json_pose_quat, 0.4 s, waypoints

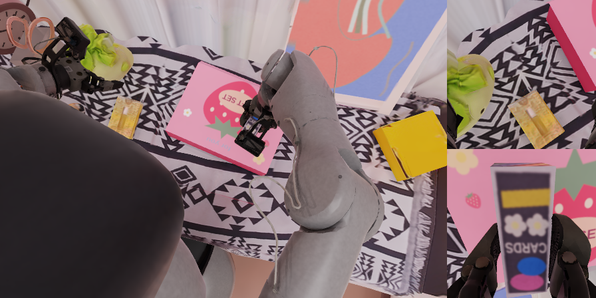R 447 -39 133, -24 10 -97, 3 100 10, 41. L 356 335 251, 78 -24 -57, -29 -96 2, 121. Camera 182 -94 1009, 18 10 -98, 52 -86 1
{"right": {"position": [0.447, -0.039, 0.133], "rotation": [0.119, -0.007, -0.992, -0.049], "gripper": 0.041}, "left": {"position": [0.356, 0.335, 0.251], "rotation": [0.074, 0.877, -0.125, 0.457], "gripper": 0.121}}

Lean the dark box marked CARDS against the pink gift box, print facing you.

{"right": {"position": [0.397, -0.046, 0.145], "rotation": [-0.013, 0.030, -0.998, -0.047], "gripper": 0.000}}
